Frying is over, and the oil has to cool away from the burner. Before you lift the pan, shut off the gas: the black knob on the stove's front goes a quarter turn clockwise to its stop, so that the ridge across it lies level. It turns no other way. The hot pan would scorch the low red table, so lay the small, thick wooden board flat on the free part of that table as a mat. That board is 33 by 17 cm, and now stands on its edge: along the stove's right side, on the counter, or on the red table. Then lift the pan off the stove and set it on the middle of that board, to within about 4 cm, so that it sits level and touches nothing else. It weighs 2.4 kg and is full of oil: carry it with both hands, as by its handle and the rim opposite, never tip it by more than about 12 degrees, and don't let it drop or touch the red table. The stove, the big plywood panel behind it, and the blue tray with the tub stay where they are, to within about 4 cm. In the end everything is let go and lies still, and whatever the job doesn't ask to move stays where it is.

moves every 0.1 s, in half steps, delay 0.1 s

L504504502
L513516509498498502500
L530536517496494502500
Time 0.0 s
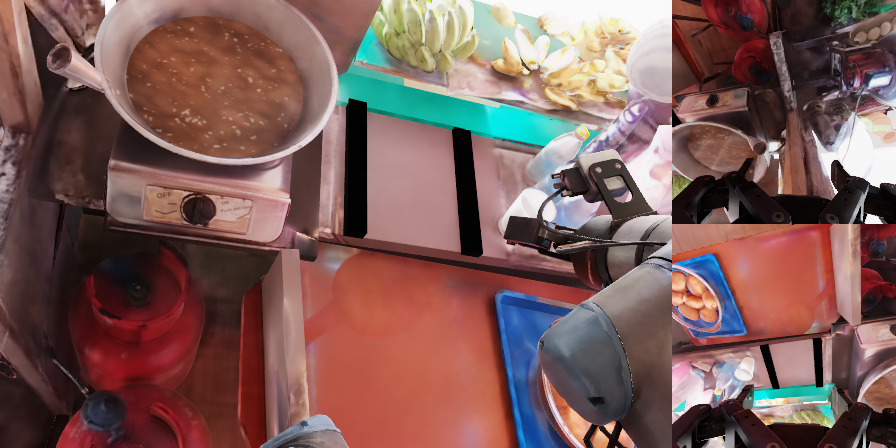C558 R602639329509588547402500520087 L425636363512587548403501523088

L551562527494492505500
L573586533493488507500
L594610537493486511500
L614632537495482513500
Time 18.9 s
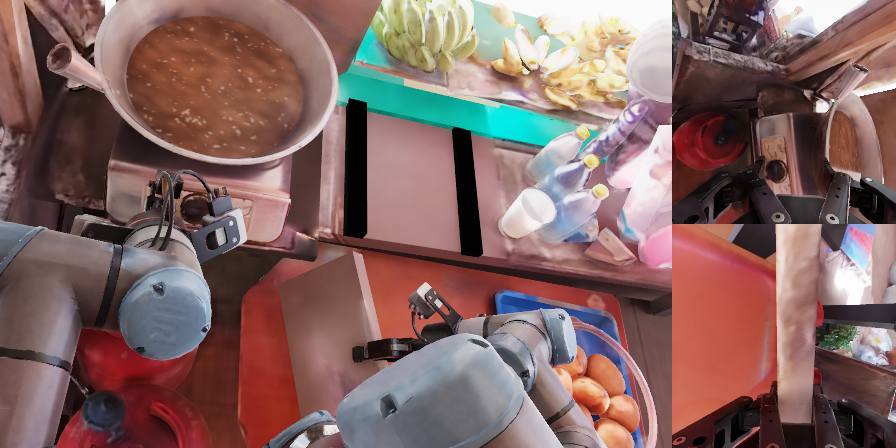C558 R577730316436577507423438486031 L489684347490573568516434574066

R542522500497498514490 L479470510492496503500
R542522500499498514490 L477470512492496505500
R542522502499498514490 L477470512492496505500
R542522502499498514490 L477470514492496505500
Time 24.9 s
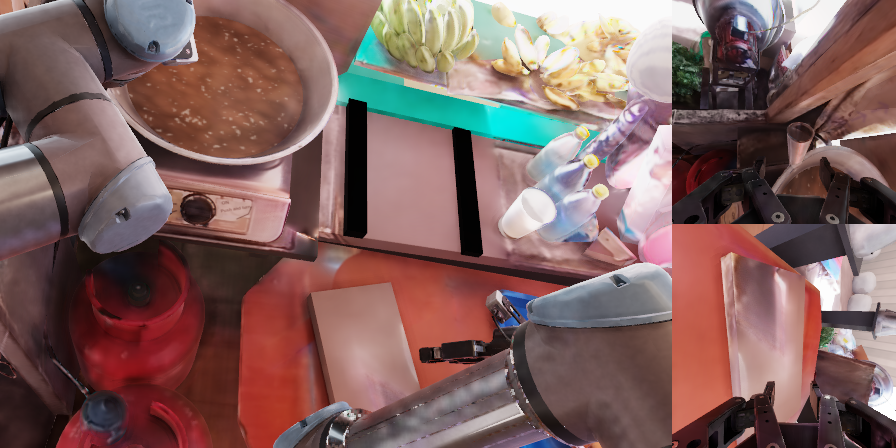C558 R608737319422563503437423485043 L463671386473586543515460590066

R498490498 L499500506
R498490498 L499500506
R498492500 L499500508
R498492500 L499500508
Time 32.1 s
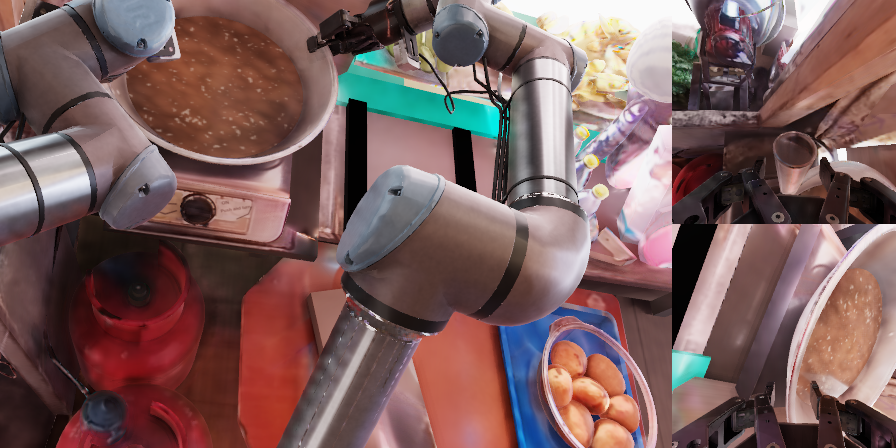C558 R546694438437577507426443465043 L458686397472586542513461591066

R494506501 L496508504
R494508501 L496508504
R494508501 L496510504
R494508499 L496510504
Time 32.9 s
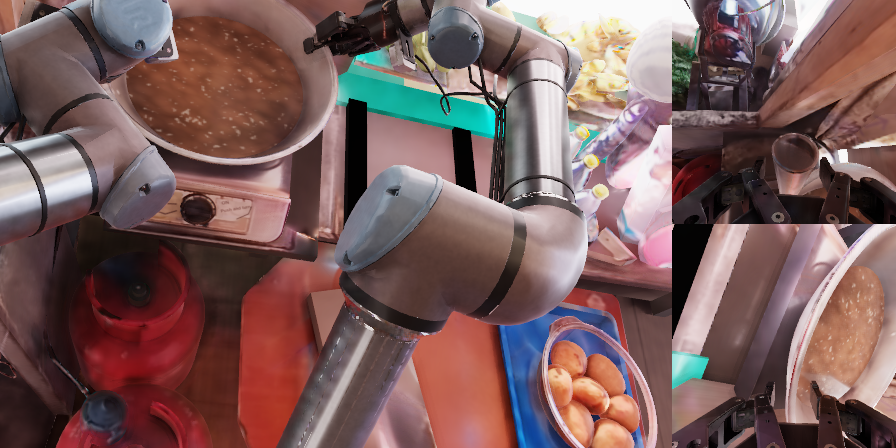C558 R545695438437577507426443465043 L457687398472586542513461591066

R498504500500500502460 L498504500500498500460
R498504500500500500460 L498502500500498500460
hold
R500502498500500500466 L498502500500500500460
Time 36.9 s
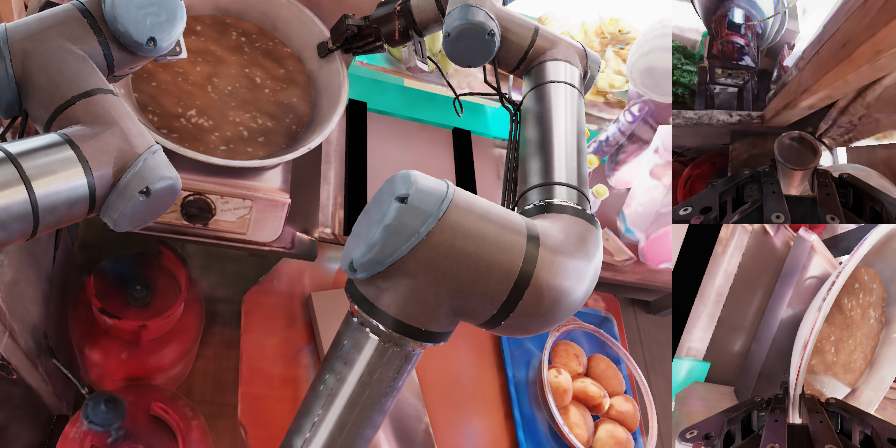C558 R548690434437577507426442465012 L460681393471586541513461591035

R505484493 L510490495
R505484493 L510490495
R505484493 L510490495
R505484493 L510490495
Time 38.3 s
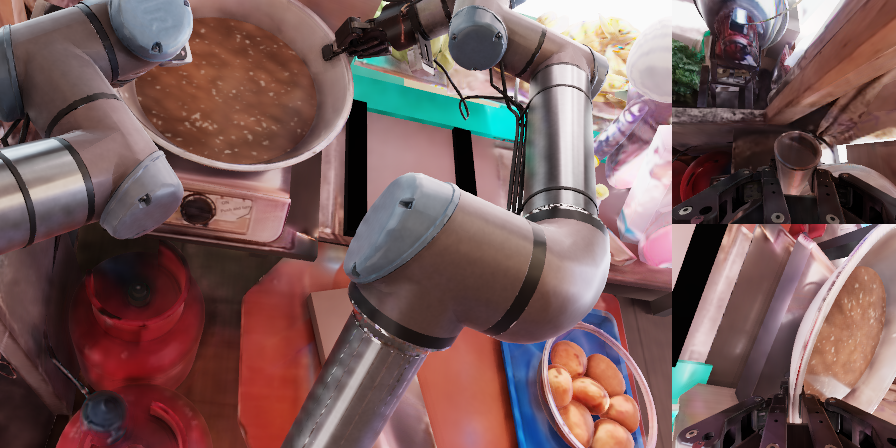C558 R550688432437577507426443465012 L462680391471586541513461591035

R498492500 L504494502
R498492500 L504494502
R498494500 L504496500
R498494500 L504496500
R498496500 L504496500
R498496500 L504496500
R498496500 L504496502
R498496500 L504496502
R498496500 L504496502
R498496500 L504496502
R498496500 L504496502
R496496500 L504496502
R505496491 L510496497502502498490
R512496483500502500490 L515496493502504498490
R520496474500504500490 L521496488502506498490
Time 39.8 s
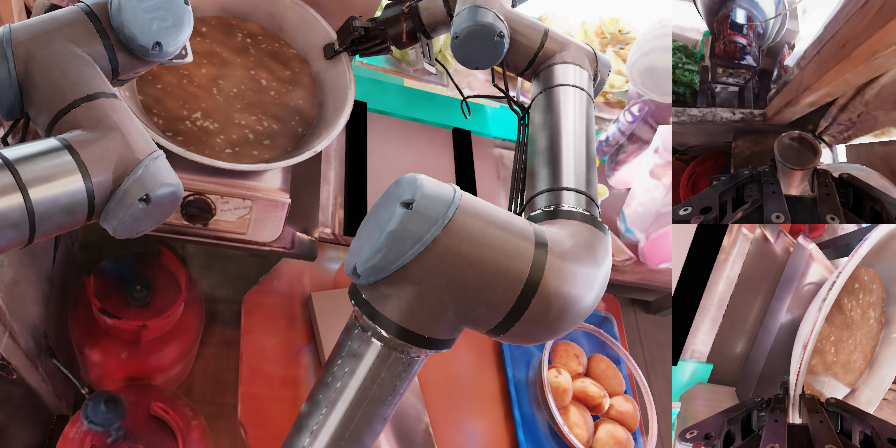C558 R550688431437577508426443465012 L462680391471586541513461591035

R525498469500506500490 L525498486502506498490
R529498465500506500490 L527498483500508500490
R531498465500506500490 L527498483500508500490
R523498472 L521498488
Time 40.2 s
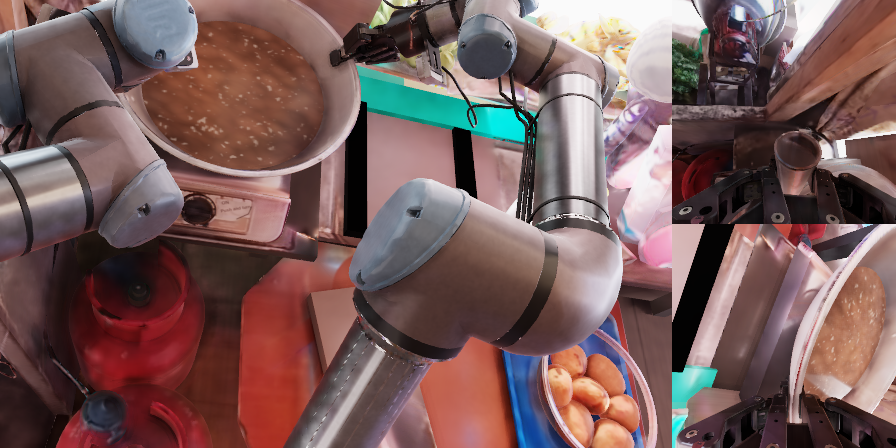C558 R554688427437577509425443467012 L465680389472586542515461591035

R521498472500504502490 L521498486
R523498472500506502490 L523498486500506500490
R525498467 L525498486
R527498465500506500490 L527498483502506500490
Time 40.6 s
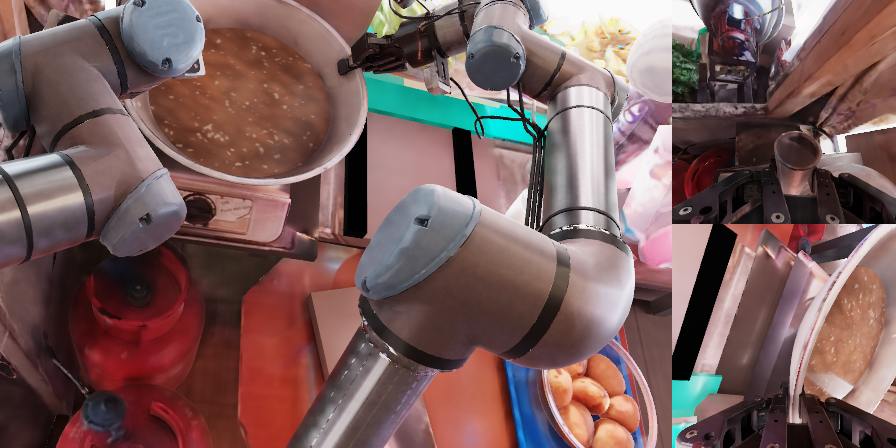C558 R557688424437577510424443468012 L467680388473586542517461590035

R521496472 L523498486
R523496472500506500490 L523498486502506498490
R523498470 L523498486500506498490
R527498467500506500490 L525498486500506498490
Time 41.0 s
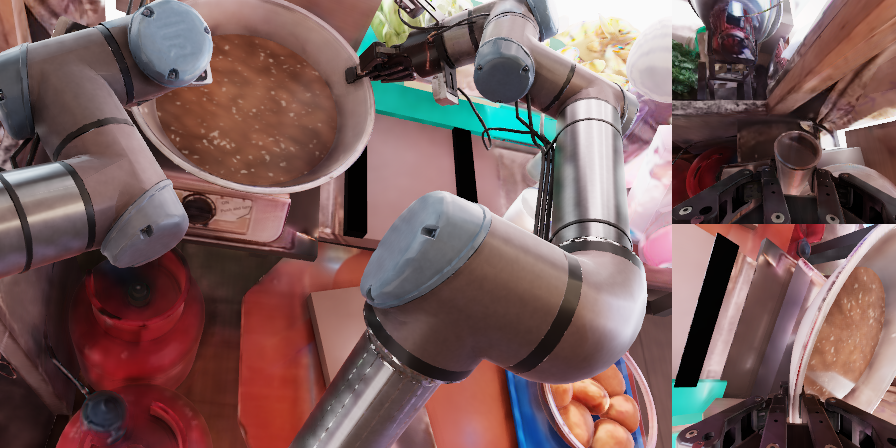C558 R560688420437577512424443470012 L469680386474586543519461590035

R529498465500506500490 L527498483500506498490
R523498470 L523498486500506498490
R523498470500504500490 L523498486500506500490
R525498469500506500490 L525498486500506500490
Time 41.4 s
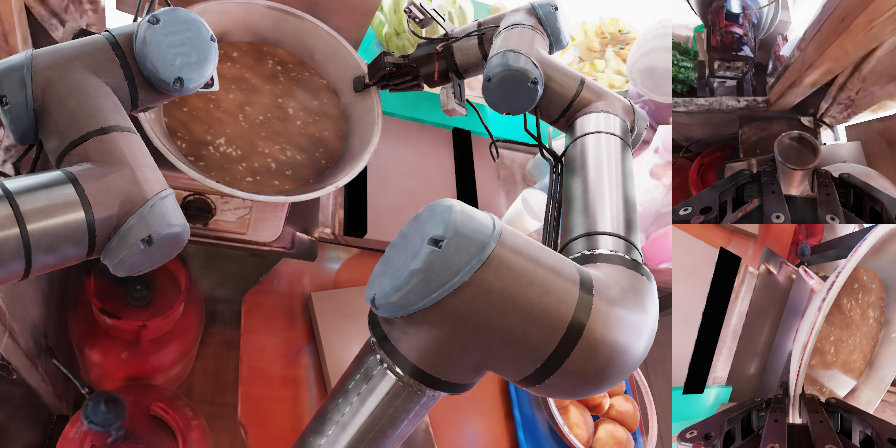C558 R564688416438577513423443472012 L472680384475586544521461590035

R527498467 L527498485500506500490
R529498465500506500490 L527498483500506500490
R523498470 L523498486502506500490
R523498470500506500490 L523498486502506498490
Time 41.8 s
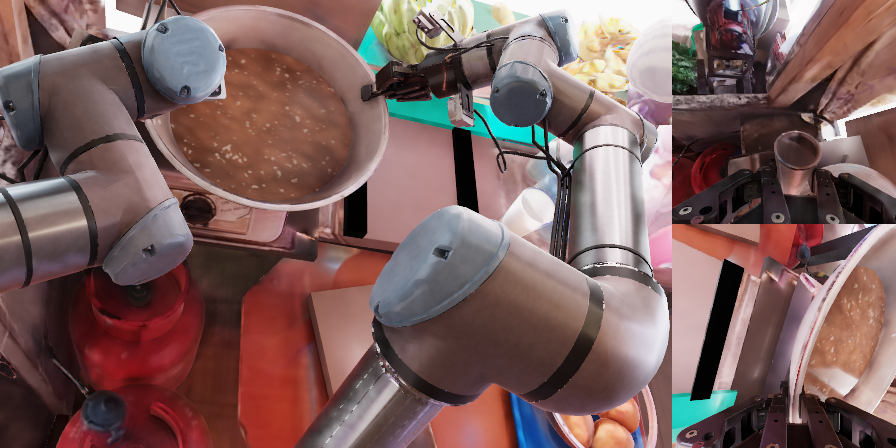C558 R567688412438577514422443474012 L475680382476586544523461589035

R523498470 L525498486502506498490
R527500467500506500490 L527498485500506498490
R529500465500506500490 L529498485500506498490
R523500470 L523498488
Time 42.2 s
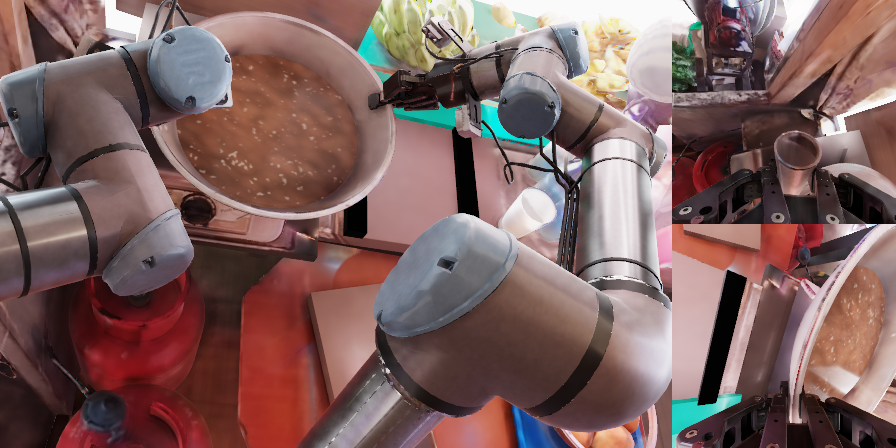C558 R570687409439577516422443476012 L477680381477586545525461588035

R523500470500504502490 L525496486500506500490
R525500469502506502490 L525496486500506500490
R527498467 L527496483502506500490
R529498465502506500490 L529496483502508500490
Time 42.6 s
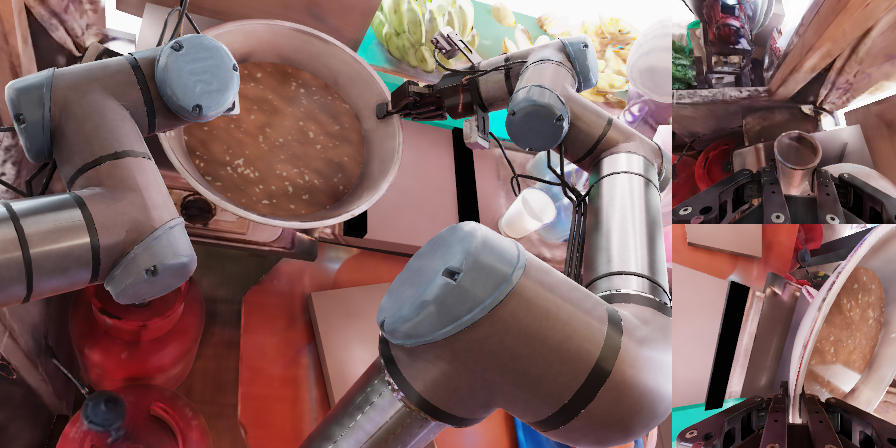C558 R573688405439577517421442477012 L480680379478586545527461588035

R523498472 L523496488502506498490
R523498472500506500490 L523498486500506498490
R523500470 L525498486500506498490
R527500467500506500490 L527498485500506498490
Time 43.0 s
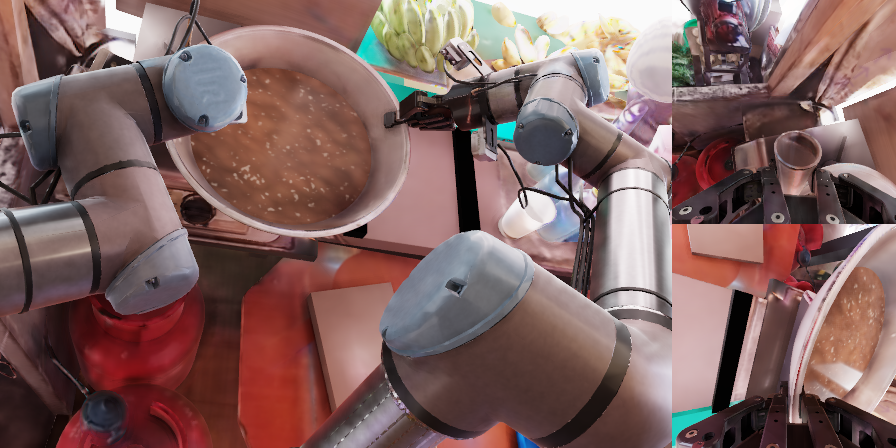C558 R576688401439577519421443479012 L482680377479586546529461587035

R529500465500506500490 L529498483500506500490
R523498470 L525498486
R525498469 L525498486500506500490
R525498469500506500490 L525498488500506500490
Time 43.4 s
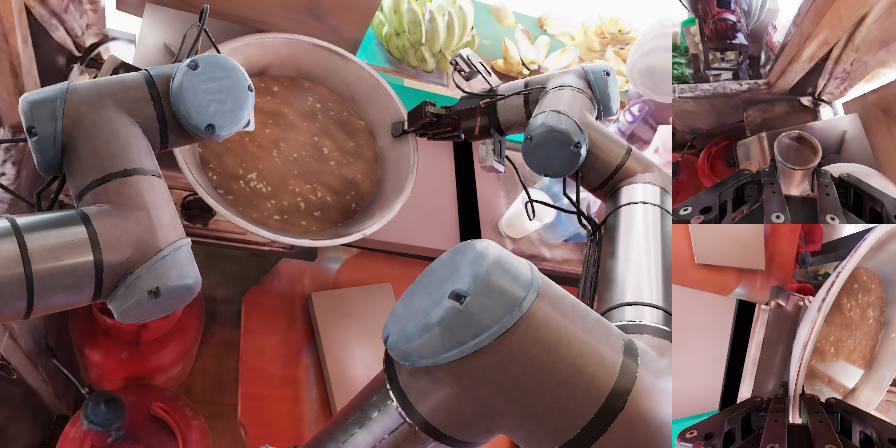C558 R580688397439577520420443481012 L485680375480586546531461587035

R527500467 L527498485500506500490
R529500465500506500490 L529498485500508500490
R523500470 L525498488500506498490
R525500469500506500490 L525498486500506498490
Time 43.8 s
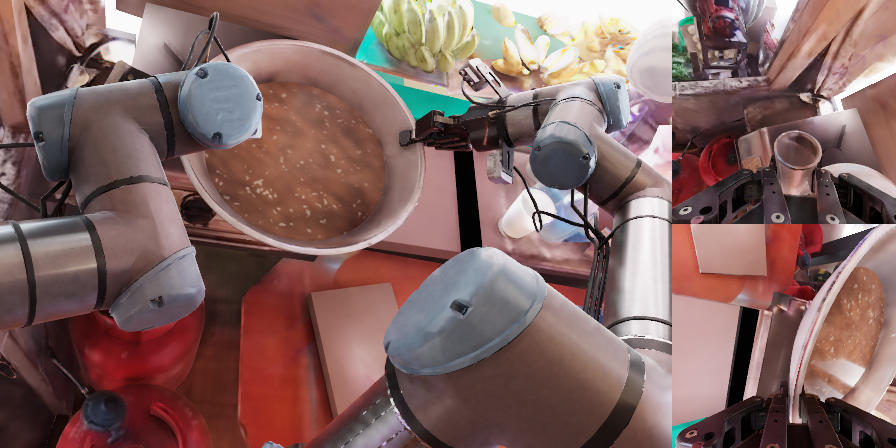C558 R583688393440577521420443482012 L488680374481586547533461586035

R525500469 L527498485500506498490
R527500467500506500490 L529498485500506498490
R529500465500506500490 L531498483500506500490
R525500469 L525498488
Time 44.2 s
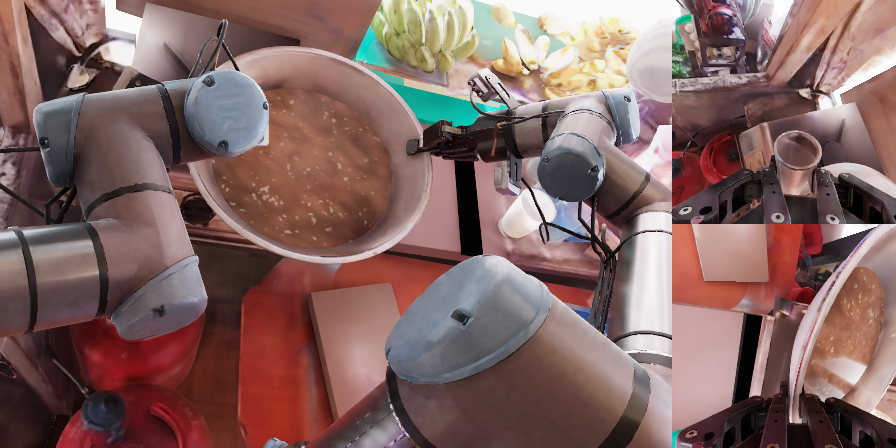C558 R586688389440577523420443484012 L491680372483587547535461585035

R525500469500506500490 L525498488502506500490
R525500467 L527498485502506500490
R527500465500506500490 L527498485502506500490
R529500463500506500490 L529498485500506500490
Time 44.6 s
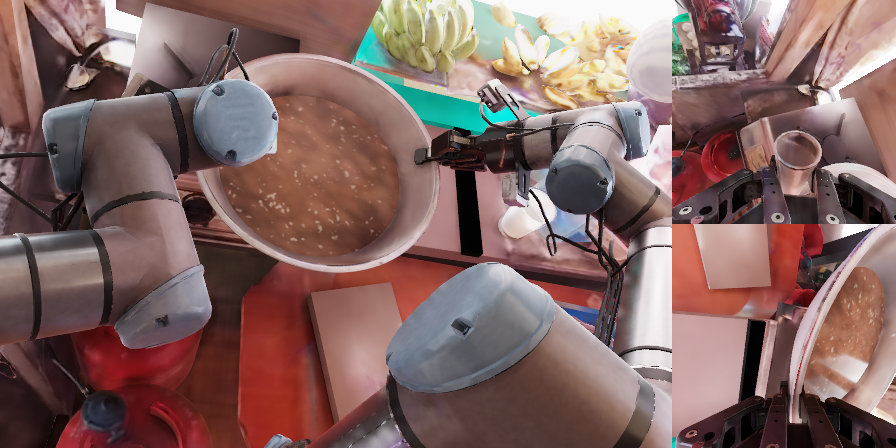C558 R589687386441577524419443486012 L494680370483586548537461584035

R523500470 L525498488
R523500470500506500490 L525498488500506498490
R525500469 L527498487500506498490
R527500467500506500490 L529498485500506498490
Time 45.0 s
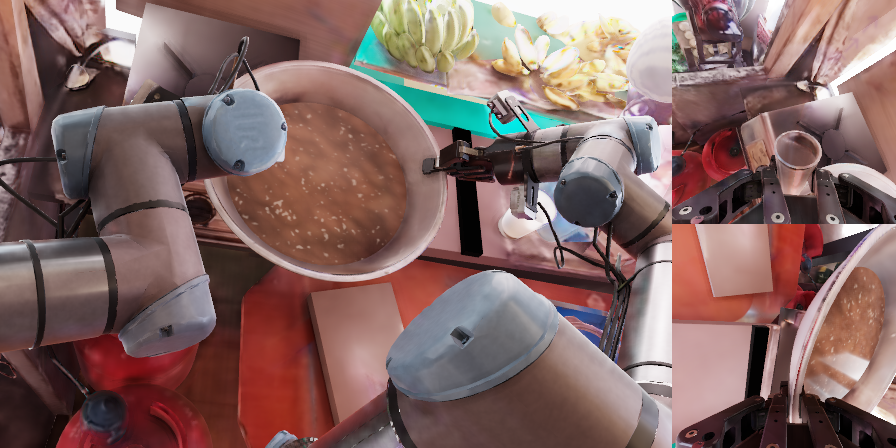C558 R592687382442577525419443488012 L496680369484586548539461583035

R529500465500506500490 L531498483500508498490
R523502470 L525498486
R525502469500506500490 L527498485500506500490
R525502467 L527498485
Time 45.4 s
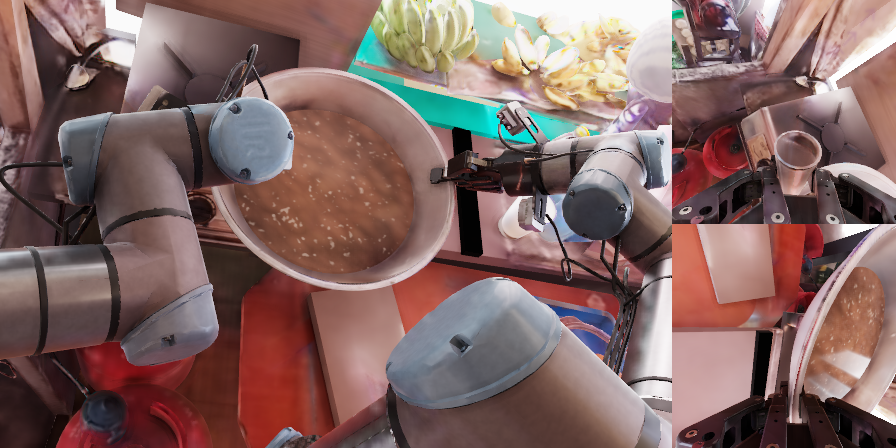C558 R595687378442577527419443489012 L499680367486586548541461582035

R529502465500506500490 L529498485500506500490
R529500463500506500490 L531498485500506500490
R531500463500506500490 L531498485500508500490
R530500461500506500490 L533498483500508500490
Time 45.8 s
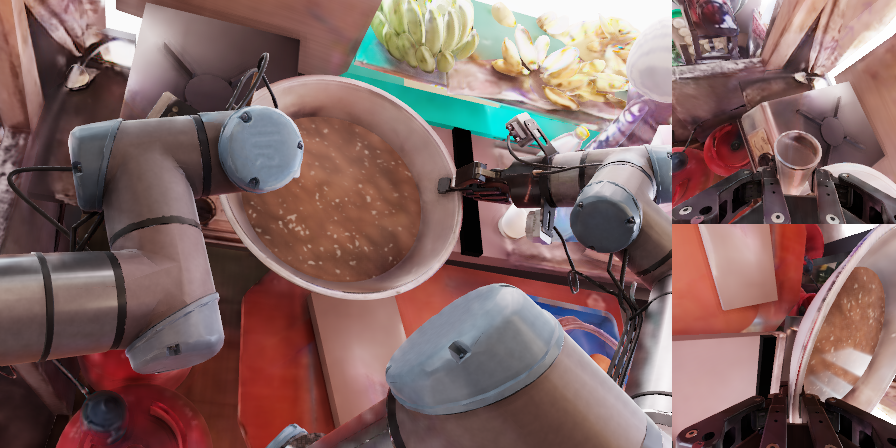C558 R599688374443577528418443491012 L502680365487586548543461582035

R530502461500506500490 L533498483500508500490
R530502461500508500490 L533500483500508500490
R525502467 L527500485500506498490
R525502467500506500490 L527500485
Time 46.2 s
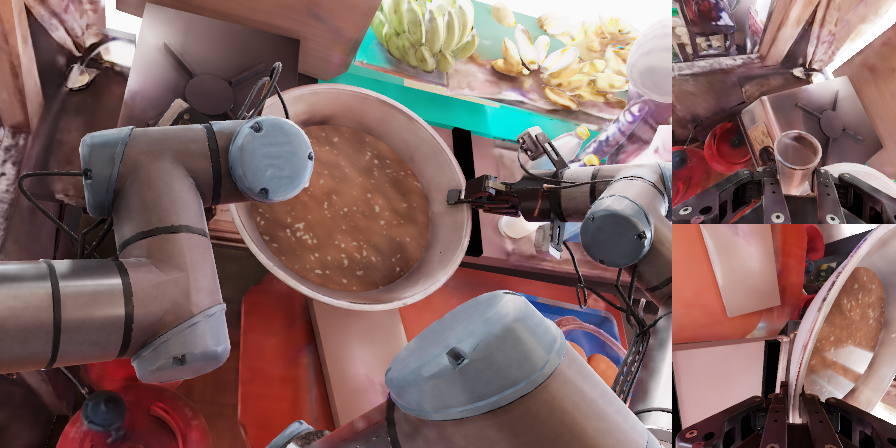C558 R602688369444577530418443494012 L506680363488586549545461580035

R525504467 L529502485502506498490
R527506465500506500490 L531504485500506498490
R529508463500506500490 L531506485502506500490
R528510461500506500490 L533506485500508500490
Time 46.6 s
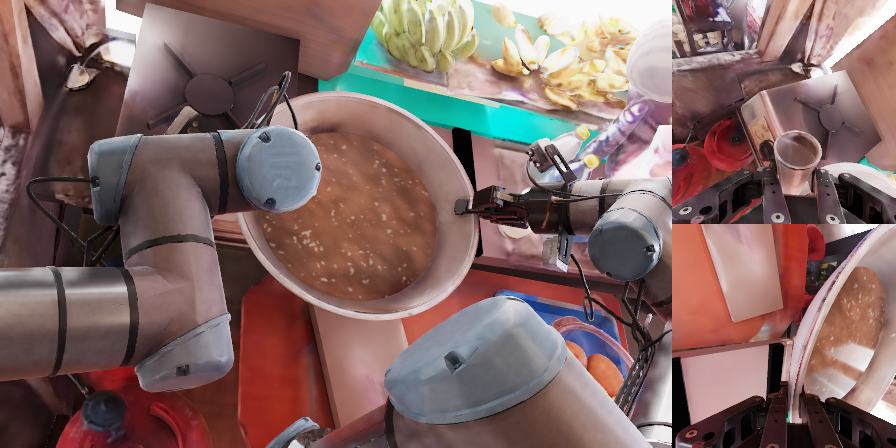C558 R605688365444577531418443495012 L509681362489587549547461579035

R530510461498508500490 L533506485500508500490
R530510461498508500490 L533506485500508500490
R530508461498508500490 L533506485500508500490
R525508467 L527504487500506498490
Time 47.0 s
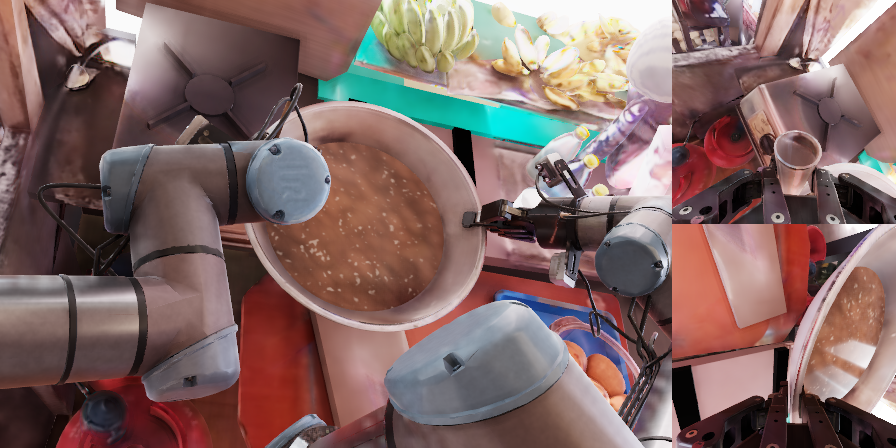C558 R609689361445577533418443498012 L512682360491586549549461578035

R523510468 L527506487500506498490
R523512468500506500490 L527508487500506498490
R525516465 L527512485500506500490
R525518463500506500490 L529514485500506500490
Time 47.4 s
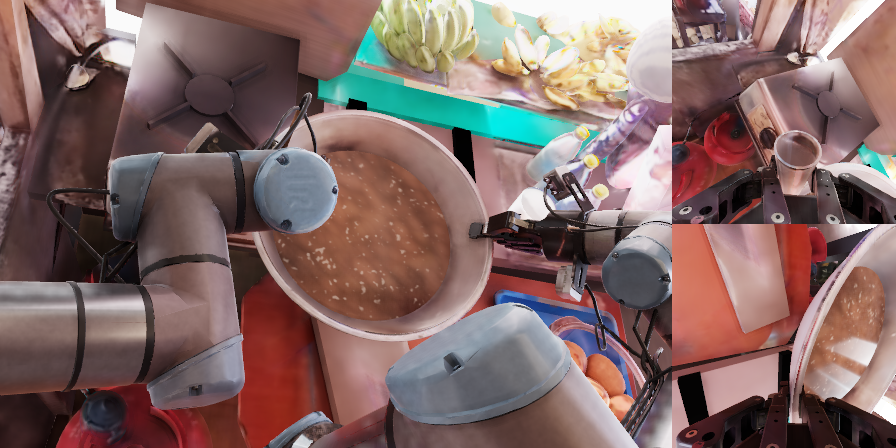C558 R612690357446577534418443500012 L515683358492587549551461577035

R526518461500506500490 L529516485502508500490
R526518461500506500490 L531516485502508500490
R526518461500508500490 L531516485502508500490
R527520463500508500490 L529518485500508500490
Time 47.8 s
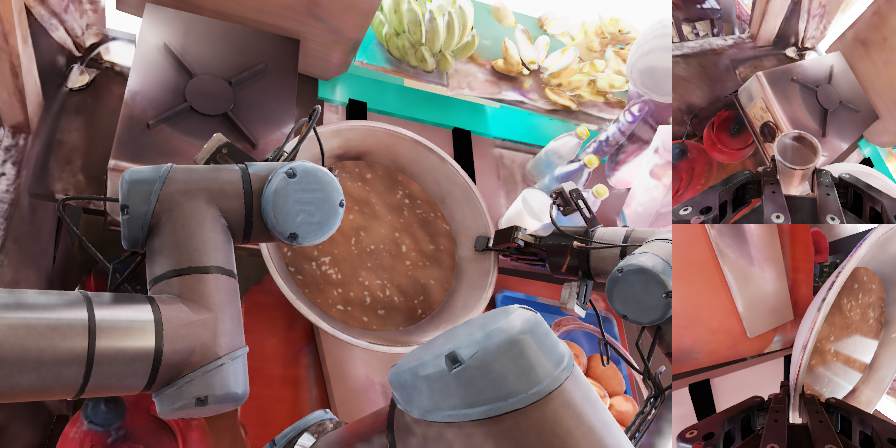C558 R615692352447577535418443502012 L518685356493586550553461575035

R525524463500508500490 L529522487500508500490
R525524463500506502490 L529524487500508500490
R525526463500506500490 L529526487500508498490
R525526463500506500490 L529526485500506498490
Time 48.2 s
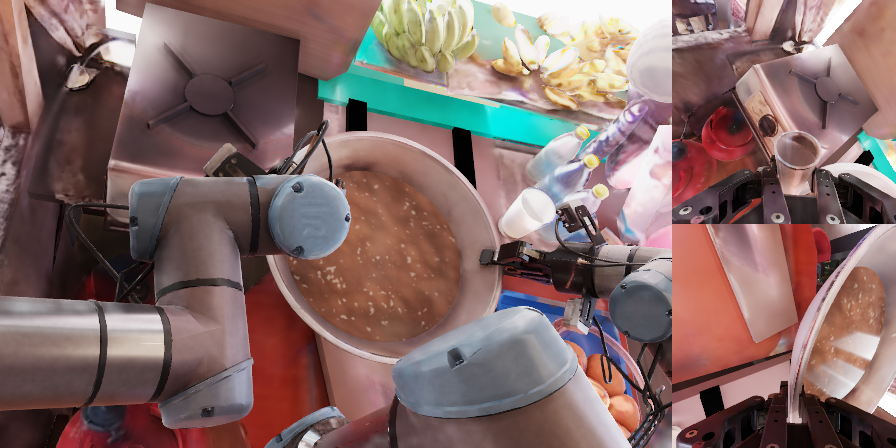C558 R618695348448577537418443505012 L522687355495586550555461573035

R523528464500506500490 L529526485500506500490
R521524468500506500490 L525524488500506500490
R521526468500506500490 L525524488500506500490
R519528468500506500490 L525526488500506500490
